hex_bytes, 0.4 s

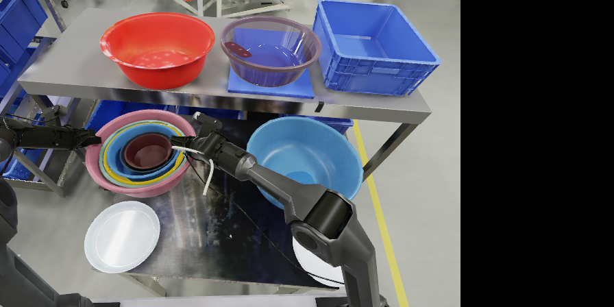R -86 578 445, -32 75 58, -90 -43 6, 13. L -390 581 465, 40 75 53, -90 44 6, 13. Camera 701, 4 80 60, 100 -4 0

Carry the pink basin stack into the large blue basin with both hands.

78D7DE74D7F87F780EFFF7C174A7B97FE7FC7FBFFF
